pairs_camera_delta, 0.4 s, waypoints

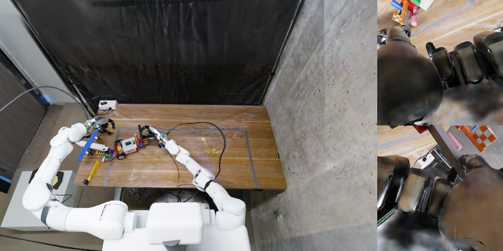R -338 59 1405, -96 22 19, 7 82 -56, 10, tips -23 -152 234, -24 -172 237, -7 -144 142, 13 -146 138, 32 -150 128. L -474 33 1246, 32 56 77, -15 -77 62, 33, tips -34 147 232, -34 189 233, -12 152 144, 5 158 133, 24 162 123. Camera 1373, 2 -55 -83

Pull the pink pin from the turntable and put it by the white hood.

R: position x=+0 y=+1 z=-1 rotation rx=-0.4 ry=-0.3 rz=+0.3 grip=-10 thumb thumb_x=+0 thumb_y=+0 thumb_z=+0 index index_x=+0 index_y=+0 index_z=+0 middle middle_x=+0 middle_y=+0 middle_z=+0 ring ring_x=+0 ring_y=+0 ring_z=+0 little little_x=+0 little_y=+0 little_z=+0 | L: position x=+0 y=+0 z=+0 grip=+2 thumb thumb_x=+0 thumb_y=+0 thumb_z=+0 index index_x=+0 index_y=-1 index_z=+0 middle middle_x=+0 middle_y=+0 middle_z=+0
